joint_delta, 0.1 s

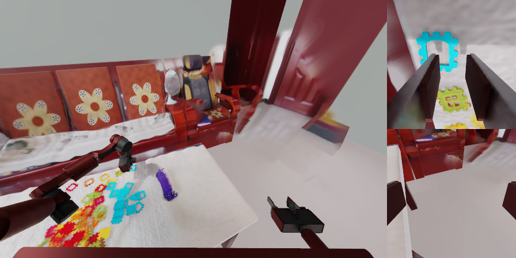R joints 70 -73 -80 -115 22 29 -2, 415 -425 127, 92 -1 -39, -1 -100 0, 92. L joints -129 -74 133 -67 -27 84 45, 676 438 54, 16 7 -98, -95 -25 -17, 23. Torso joints 438. Base. Camera 88 0 793, 81 0 -58, 0 -100 0

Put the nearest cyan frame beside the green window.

L488524494427482567484540
